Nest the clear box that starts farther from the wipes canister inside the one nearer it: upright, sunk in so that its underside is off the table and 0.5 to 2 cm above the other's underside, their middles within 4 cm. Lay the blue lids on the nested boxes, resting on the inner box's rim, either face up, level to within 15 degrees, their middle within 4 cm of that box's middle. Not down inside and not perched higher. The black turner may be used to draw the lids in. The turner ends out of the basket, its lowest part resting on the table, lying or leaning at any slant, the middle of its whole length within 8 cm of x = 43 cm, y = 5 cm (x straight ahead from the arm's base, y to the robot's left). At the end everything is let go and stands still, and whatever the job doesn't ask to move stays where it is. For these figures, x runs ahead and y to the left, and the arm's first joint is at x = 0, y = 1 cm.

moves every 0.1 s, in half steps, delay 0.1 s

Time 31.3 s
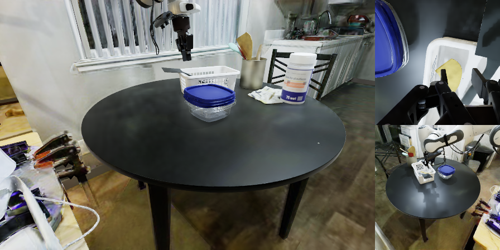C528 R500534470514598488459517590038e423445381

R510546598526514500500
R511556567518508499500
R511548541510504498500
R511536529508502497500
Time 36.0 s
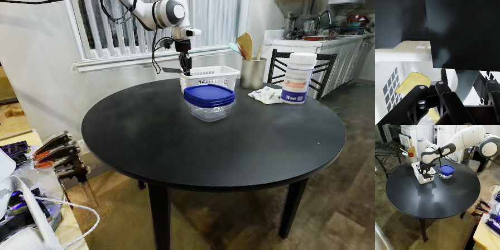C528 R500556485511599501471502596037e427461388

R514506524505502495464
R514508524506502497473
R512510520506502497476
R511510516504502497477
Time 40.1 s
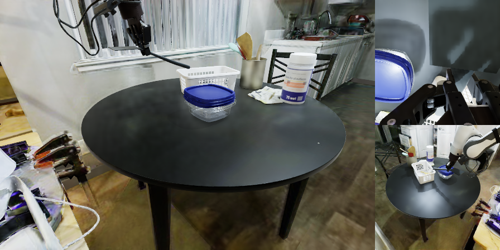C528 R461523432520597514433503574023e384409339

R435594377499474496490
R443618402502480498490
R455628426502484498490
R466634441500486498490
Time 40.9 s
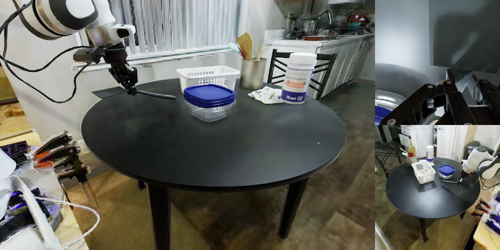C528 R450554410520597516423505564023e389410341

R485580482
R489578486e587538558
R493580485e579544572
R492582487e576550578
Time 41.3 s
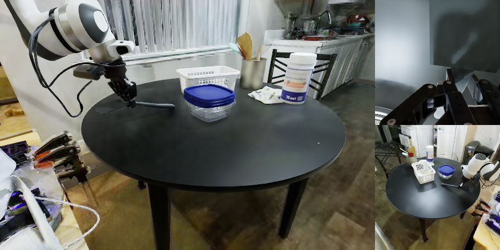C528 R448565409521596517422505563023e400413348

R492572489e562544569
R494564491e554542556
R497552496
R498532500
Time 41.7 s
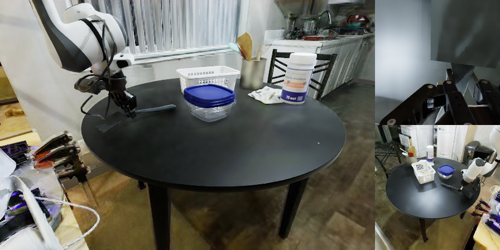C528 R447574406521597516423506563023e408418355

R495514505
R494502503
R494498499
R493498497
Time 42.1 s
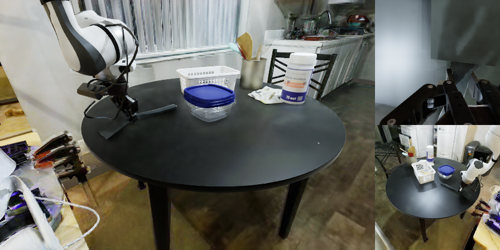C528 R448577407521597516423506564022e412421359

R493498497
R493498497
R493498497
R493500497
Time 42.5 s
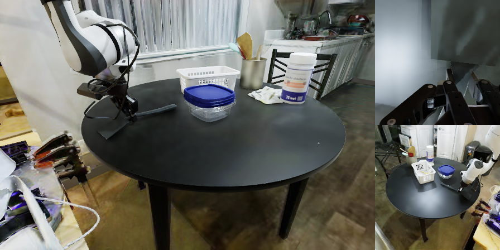C528 R447577407520597516423505563022e412421358

R495500497
R495500497
R495500497
R495500497
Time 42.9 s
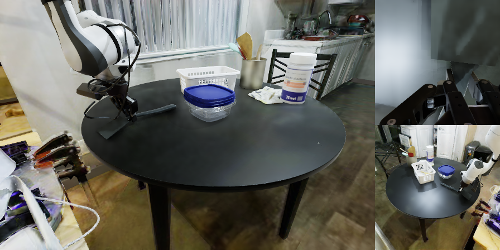C528 R447577407520597517422505563022e412421358

R495498497500500500533
R497498496500500500533
R497496496500500500533
R500492498500500500525
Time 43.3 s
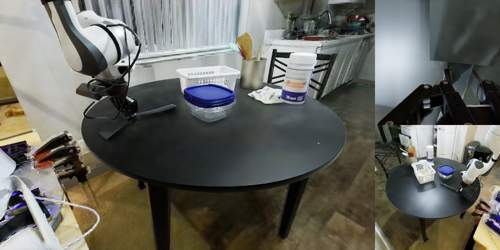C528 R446577407520597517422505563034e412421358

R504474499500500500517
R504456499500500500508
R504424499
R502396498
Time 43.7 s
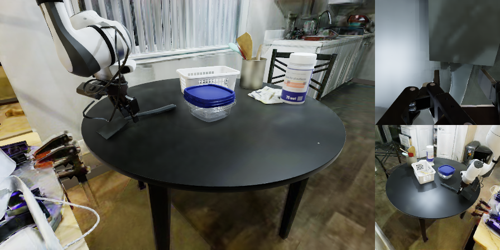C528 R447577407519597516423505564055e411421358

R499372492503496495500e367424384
R499358482501496494500e341426373
R499362470499496494500e341434375
R496370464497496494500e349446375
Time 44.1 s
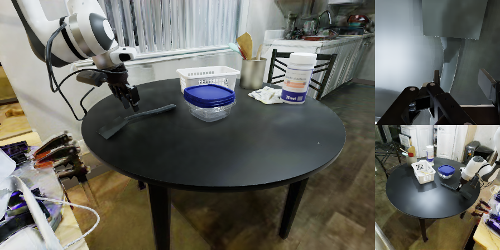C528 R447567411518597518423503564055e402415351

R492394463497496496500e375460393
R486420468498494498500e405472415
R485448474500494498500
R489470482
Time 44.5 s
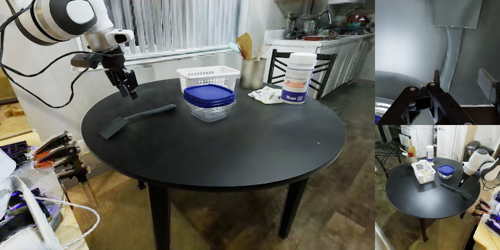C528 R448556409520597517424504564055e389410341

R494482487
R498486490
R501486494
R501486496
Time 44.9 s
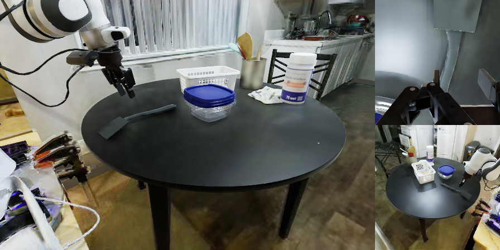C528 R447554407520597517423505563055e386409338

R500488498
R500492498
R500496498
hold
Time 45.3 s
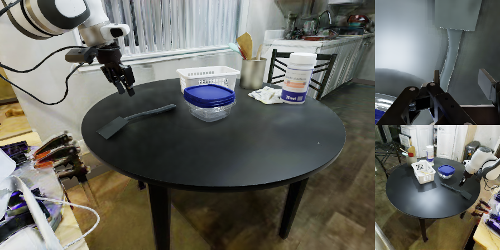C528 R447552407520596517422505563055e385409336

hold
hold
hold
hold
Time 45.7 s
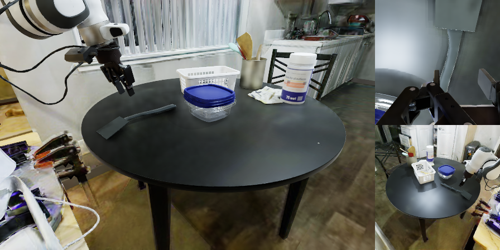C528 R446552406520596517422505563055e384408336

hold
hold
hold
hold
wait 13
